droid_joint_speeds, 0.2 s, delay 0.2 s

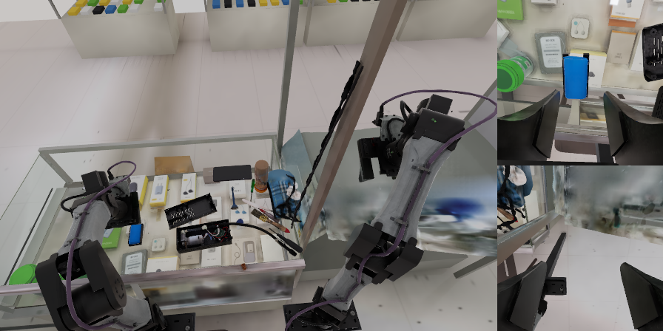R joints -36 98 123 -93 -16 -33, 273 -398 302, 47 2 -88, 2 -100 -1, 87. L joints 21 86 59 -37 7 14, 308 343 90, 46 4 -89, 9 -100 0, 52. Camera -118 -30 861, 63 -3 -77, -8 -100 -2

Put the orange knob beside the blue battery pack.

[0.00, 0.00, 0.00, 0.00, 0.00, 0.00, 0.00, -0.49, -0.18, -0.04, -0.23, -0.21, -0.53, 0.60]
